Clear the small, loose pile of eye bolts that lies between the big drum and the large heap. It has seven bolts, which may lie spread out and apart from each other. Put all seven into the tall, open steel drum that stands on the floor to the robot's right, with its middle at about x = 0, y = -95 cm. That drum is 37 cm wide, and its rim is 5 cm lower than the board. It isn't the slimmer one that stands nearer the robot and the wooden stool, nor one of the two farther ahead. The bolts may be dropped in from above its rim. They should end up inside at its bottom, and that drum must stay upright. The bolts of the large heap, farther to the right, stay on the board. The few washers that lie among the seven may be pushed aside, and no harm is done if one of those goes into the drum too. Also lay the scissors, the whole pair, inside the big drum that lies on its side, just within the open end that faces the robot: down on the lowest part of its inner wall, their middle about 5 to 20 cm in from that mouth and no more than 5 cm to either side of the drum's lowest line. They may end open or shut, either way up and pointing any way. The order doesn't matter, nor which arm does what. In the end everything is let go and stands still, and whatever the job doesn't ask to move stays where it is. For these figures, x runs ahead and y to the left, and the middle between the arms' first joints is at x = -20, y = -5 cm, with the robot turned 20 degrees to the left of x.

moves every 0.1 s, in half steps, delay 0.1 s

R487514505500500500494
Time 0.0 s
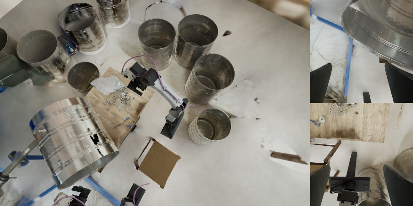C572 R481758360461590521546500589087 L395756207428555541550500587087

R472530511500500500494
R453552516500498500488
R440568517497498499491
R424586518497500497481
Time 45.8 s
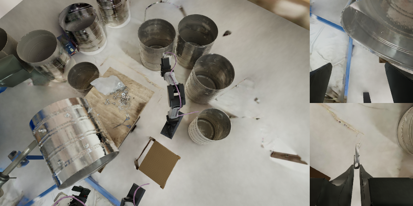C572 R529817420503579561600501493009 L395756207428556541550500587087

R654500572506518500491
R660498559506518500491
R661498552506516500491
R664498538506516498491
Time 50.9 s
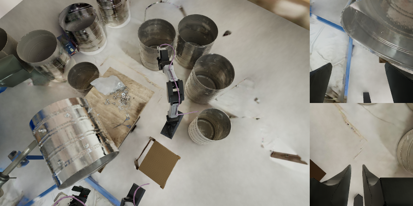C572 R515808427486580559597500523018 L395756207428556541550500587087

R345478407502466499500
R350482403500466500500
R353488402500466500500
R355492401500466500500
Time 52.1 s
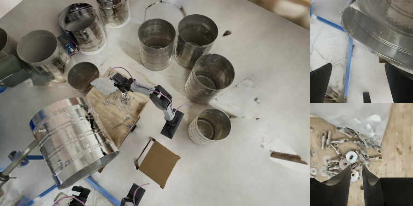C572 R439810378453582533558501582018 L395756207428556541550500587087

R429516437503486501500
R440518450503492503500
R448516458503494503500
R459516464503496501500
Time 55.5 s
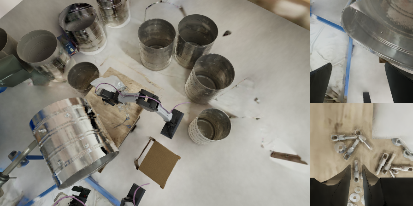C572 R417826359449582525544500590018 L395756207428556541550500587087

R504518499
R504522499498500494500
R506524498498500494500
R506522498
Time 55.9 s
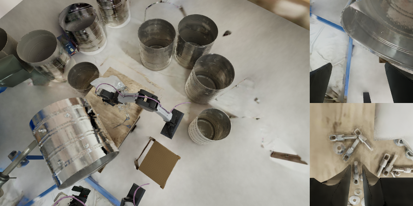C572 R417828359450583525544500590018 L395756207428556541550500587087

R506514498
R500500500500500500500
hold
hold
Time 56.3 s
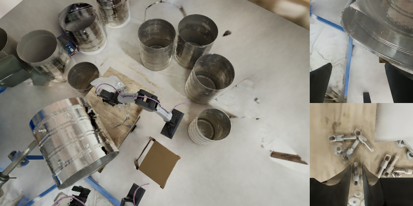C572 R417829359450583524544500590018 L395756207428556541550500587087

hold
R500500500500500500482
R500500500500500500482
R500500500500500500494
hold
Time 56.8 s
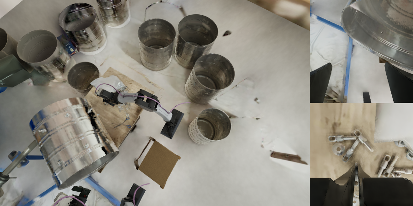C572 R417829359450583525544500590005 L395756207428556541550500587087

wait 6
R496474501502500506496
R493448503504500511496
R488412502505500519496
R486378503508500527496
R509358484509496529496
R535358463509492529496
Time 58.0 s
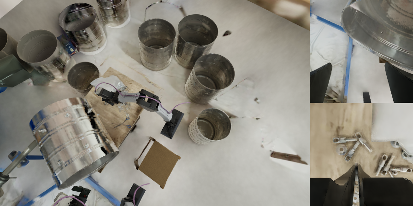C572 R416821359445579526544500590005 L395756207428556541550500587087

R582408434506486515496
R614458418501482502496
R643494450500490494496
R657506489499500492496
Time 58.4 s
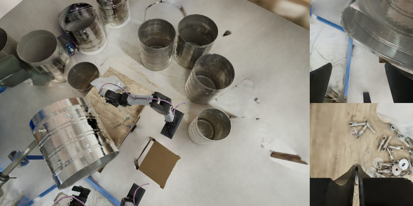C572 R428807350438574526539501592005 L395756207428556541550500587087

R644504557500518496496
R628502612499532498496
R622508635501540497496
R626514629501542497496
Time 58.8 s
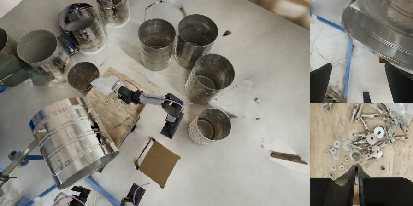C572 R449807361444575533552501585005 L395756207428556541550500587087

R633512614500540500496
R639508605501540502496
R645506594501542502496
R649508587502542499496
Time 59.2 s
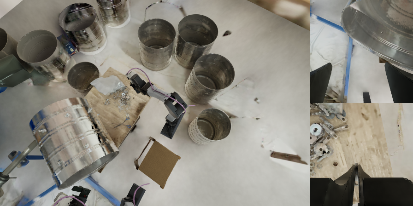C572 R471809384456576548574501567005 L395756207428556541550500587087

R650510584502542499496
R650512584502542499496
R648516585500540500496
R645524584497538499496
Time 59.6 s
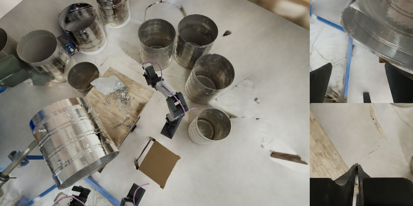C572 R496810401472575560591500542005 L395756207428556541550500587087

R642528587496536500496
R635516596500534500496
R640506597504534500496
R643506589504532500496
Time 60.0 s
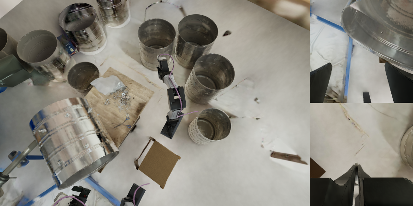C572 R521815417489577563599500517005 L395756207428556541550500587087

R653508574502532499496
R658510566502530499496
R664508553502530499496
R666510544502528499496
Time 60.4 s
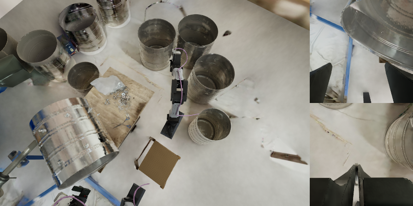C572 R548817430504576564600500494005 L395756207428556541550500587087

R670510529500528500496
R670510519500528500496
R669512504500526500496
R668512496500526500496
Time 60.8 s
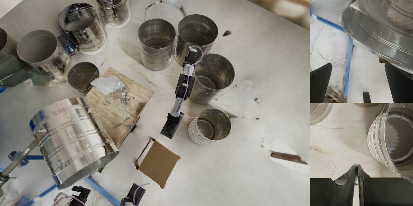C572 R578819436518576563596499473005 L395756207428556541550500587087

R653512485498522501496
R640512481498520501496
R614510478501516502496
R597508480501512502496
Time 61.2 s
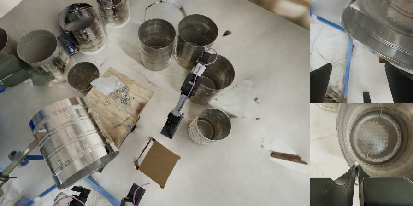C572 R604822434529576558590499457005 L395756207428556541550500587087

R574506480499508503496
R560506483500506500496
R544506485
R536506486500500500496
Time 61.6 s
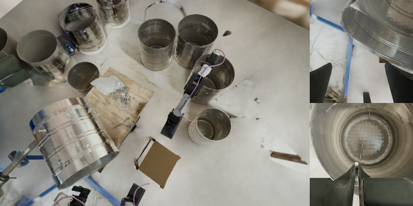C572 R616822432533576556586499450005 L395756207428556541550500587087

R530504489500500500514
R526502490501500502514
R518502491499498503511
R510504492
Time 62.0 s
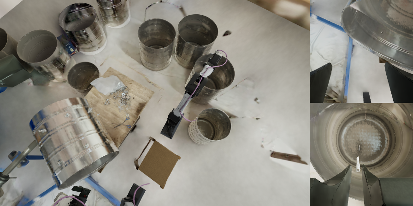C572 R621822431535576556585499448017 L395756207428556541550500587087

R506506493
R504506494
R504506494
R504506494
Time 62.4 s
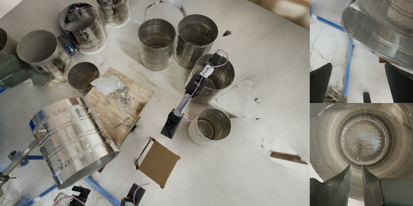C572 R621822431535576555585500448018 L395756207428556541550500587087

R504506494
R504504494
R504504494
R504502494
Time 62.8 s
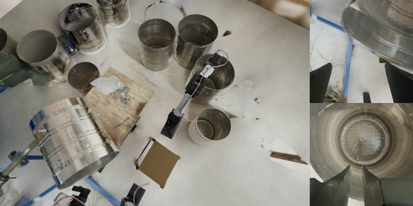C572 R621823431534576555586500448018 L395756207428556541550500587087

R504502494
R504504494
R504502494
R504502494
R504502494
R504502494
R504502494
R503502497
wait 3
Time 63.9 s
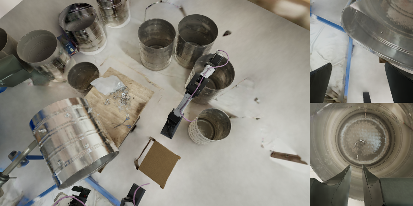C572 R622823430533576556586500449018 L395756207428556541550500587087

R479498508502494499500
R459496516502488499500
R426492524502480499500
R394488530504472499500
R357474535506462498500
R342448539511456496500
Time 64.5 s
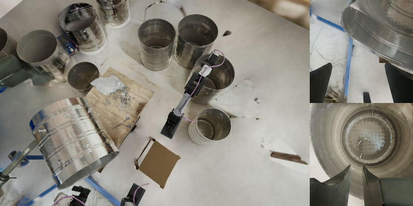C572 R612827433527577557590501457018 L395756207428556541550500587087

R329428535515450494500
R318428529517448494500
R311436514516446496500
R308446503514444497500
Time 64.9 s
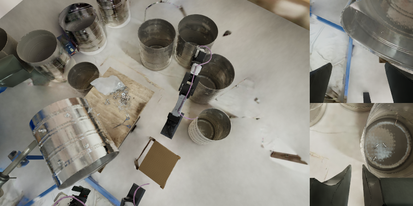C572 R585820439512574566598501482018 L395756207428556541550500587087

R309448487513442499500
R311448476515442499500
R311446465515440499500
R312448456515440501500
